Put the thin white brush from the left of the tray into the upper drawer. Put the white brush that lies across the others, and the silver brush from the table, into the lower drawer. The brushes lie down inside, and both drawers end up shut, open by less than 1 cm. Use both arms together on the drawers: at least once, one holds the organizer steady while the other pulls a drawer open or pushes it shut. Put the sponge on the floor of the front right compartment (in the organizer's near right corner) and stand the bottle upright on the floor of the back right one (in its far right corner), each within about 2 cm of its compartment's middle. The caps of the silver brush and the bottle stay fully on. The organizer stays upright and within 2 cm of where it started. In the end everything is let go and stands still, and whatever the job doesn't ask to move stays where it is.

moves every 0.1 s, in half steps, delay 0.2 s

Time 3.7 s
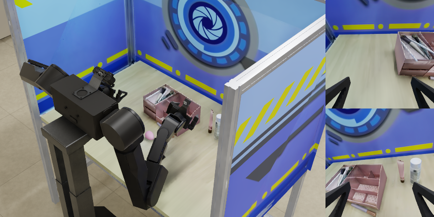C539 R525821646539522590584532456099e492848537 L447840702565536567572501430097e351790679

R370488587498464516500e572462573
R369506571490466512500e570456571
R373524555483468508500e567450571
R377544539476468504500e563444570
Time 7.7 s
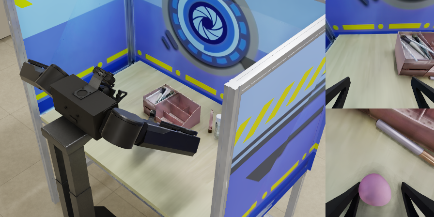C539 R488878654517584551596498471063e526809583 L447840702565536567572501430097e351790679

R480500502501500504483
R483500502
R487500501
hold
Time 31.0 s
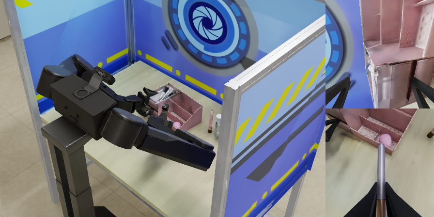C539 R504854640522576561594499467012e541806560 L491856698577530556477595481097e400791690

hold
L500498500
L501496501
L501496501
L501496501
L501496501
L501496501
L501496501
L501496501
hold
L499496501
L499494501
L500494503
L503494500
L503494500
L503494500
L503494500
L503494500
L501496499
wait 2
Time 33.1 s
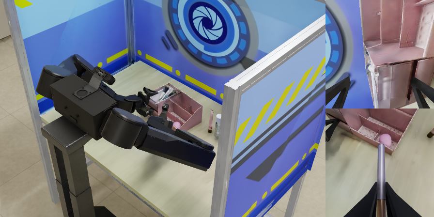C539 R504854640522576561594499467012e541806560 L491856698577530556477595481097e400791690

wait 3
L501500501
L503500503
L504502504
L504502507
L501502507
L501500507
L501500507
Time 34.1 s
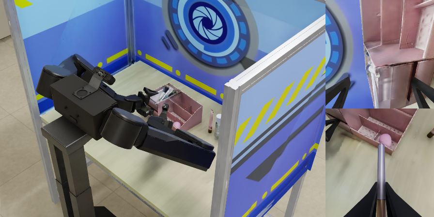C539 R504854640522576561594499467012e541806560 L492856697577530555477595481097e400791690

L501500507
L501500507
L501500507
L500500506
L501500504
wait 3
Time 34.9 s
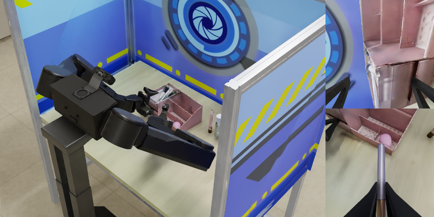C539 R504854640522576561594499467012e541806560 L492856698577530556476595481097e400791690

hold
L503502500
L506502503
L506502503
L506502503
L504502502
hold
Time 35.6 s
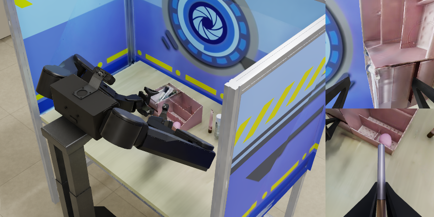C539 R504854640522576561594499467012e541806560 L493856699577530556477595481097e401791689

hold
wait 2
L500508500
L500516503497502503500
L497522503
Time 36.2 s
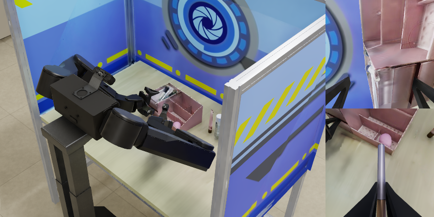C539 R504854640522576561594499467012e541806560 L493856699577530556477595481097e401791689

L493520501
L483520491498500504500
L474524481497502506500
L464524471496502507500
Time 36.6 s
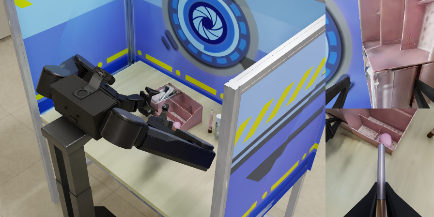C539 R504854640522576561594499467012e541806560 L494857700578530555477595481097e402791689

L457524463493502507500
L453522456491504508500
L452522458493504510500
L463518464493504510500
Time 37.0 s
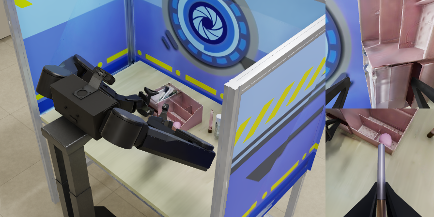C539 R504854640522576561594499467012e541806560 L492857698577532556476595479097e400791689

L472516471493504510500
L482502481491504514500
L488490487487502518500
L493488490490504512500
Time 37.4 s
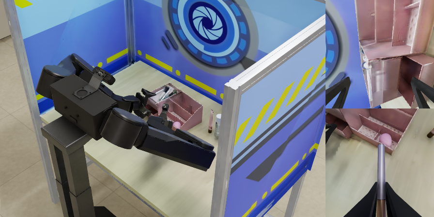C539 R504854640522576561594499467012e541806560 L488857695575538554471592475097e398789690

L499484499494504506500
L504498513494500506500
L514504520496500504500
L516508523
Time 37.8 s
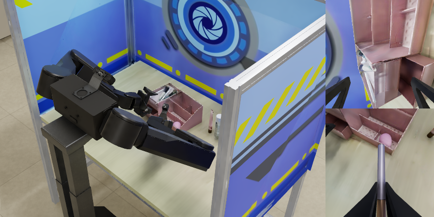C539 R504854640522576561594499467012e541806560 L489856694573547549464588470097e398785691

L519506529501498504500
L515510513
L508512509
L496518501
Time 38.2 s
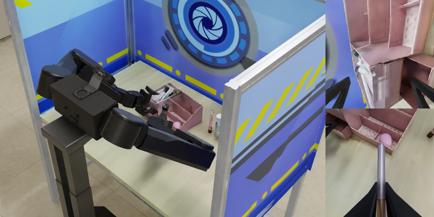C539 R504854640522576561594499467012e541806560 L492858698572549549462587468097e400785691

L487522495
L476522481
L468522472
L456514462
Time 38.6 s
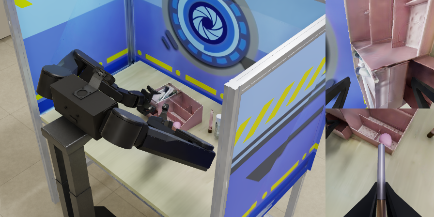C539 R504854640522576561594499467012e541806560 L492859699572548550463587469097e401785691

L448512448
L429516446496502504500
L425518444496502504500
L429518446496502504500
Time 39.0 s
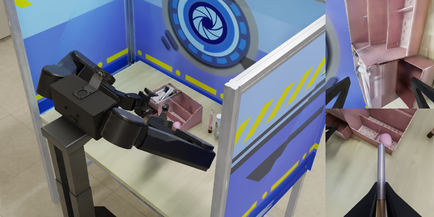C539 R504854640522576561594499467012e541806560 L489858694572547551464588470097e399787691

L433518450496502507500
L445518456496504507500
L451516463496504504500
L461516471
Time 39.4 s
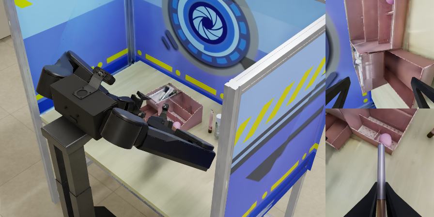C539 R504854640522576561594499467012e541806560 L480858688572547551464588469097e393787691

L465514475497500506500
L471500481497502506500
L475486482
L476472489
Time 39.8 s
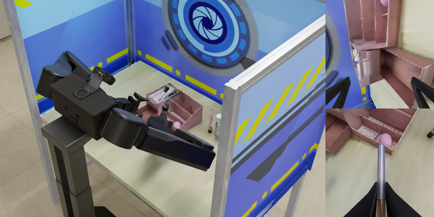C539 R504854640522576561594499467012e541806560 L477858685572547550464588469097e390787691

L483458494
R483500517500500506500 L476462498500502497500
R468498533501502510500 L466472499500504494500
R452494551504504513500 L450480503503506494500
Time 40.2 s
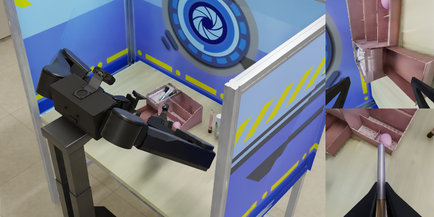C539 R504854640522576561594500467012e541806560 L475853684572548549463588469097e387784692

R453502555502508514500 L442484505504508493500
R456506553500508514500 L438490504502508493500
R459506553501508513500 L432496509502508493500
R459504553501508513500 L425504511502512493500
